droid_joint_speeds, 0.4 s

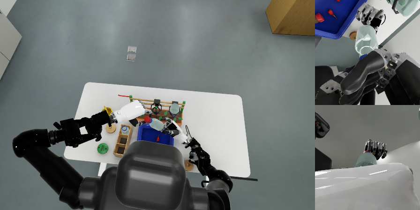R joints 21 -12 39 54 -42 39 43, 357 -56 206, -9 53 84, 90 40 -16, 66, tips -37 117 193, -32 202 194, -41 131 146, -61 134 136, -82 139 129. L joints -79 55 -4 -118 80 9 5, 339 28 317, -22 -72 -65, 65 -61 46, 28, tips 52 111 186, 56 175 196, 56 125 144, 76 130 135, 97 134 126. Camera -5 -34 1180, 44 2 -90, 8 -100 2

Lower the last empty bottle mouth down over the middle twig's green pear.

[-0.27, 0.08, 0.29, 0.50, 0.00, -0.25, -0.45, 0.23, 0.000, 0.000, 0.000, 0.000, 0.000, 0.000, 0.000, 0.000, 0.000, 0.000, 0.000, 0.000, 0.000, 0.000, 0.000, 0.00, 0.00, 0.00, 0.00, 0.00, 0.00, 0.00, 1.00, 0.000, 0.000, 0.000, 0.000, 0.000, 0.000, 0.000, 0.000, 0.000, 0.000, 0.000, 0.000, 0.000, 0.000, 0.000]
